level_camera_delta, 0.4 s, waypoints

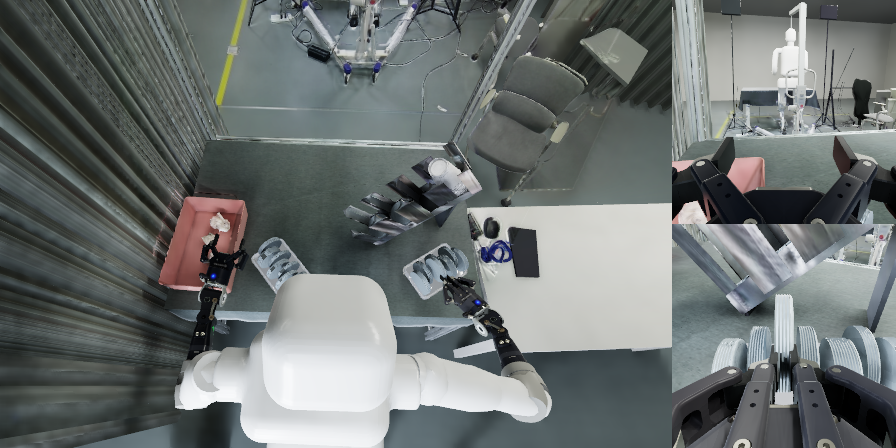R 401 1108 342, -48 33 81, 86 1 51, 11. L -339 1013 453, 20 -13 97, 98 -1 -20, 89. Camera 1223, 1 90 44, 100 -2 0

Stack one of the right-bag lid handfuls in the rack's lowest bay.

R467412480498506515489 L500500500500500500499
